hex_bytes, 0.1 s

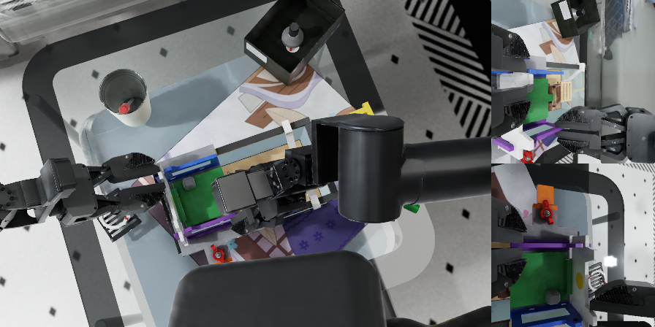R -17 1002 132, -47 87 -17, -33 0 94, 6. L -149 980 186, 82 49 28, 33 -2 -94, 19. Camera 1174, 0 98 21, 100 0 0

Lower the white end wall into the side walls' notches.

800800800800800800FFF7EA7FE80D800800800FFF
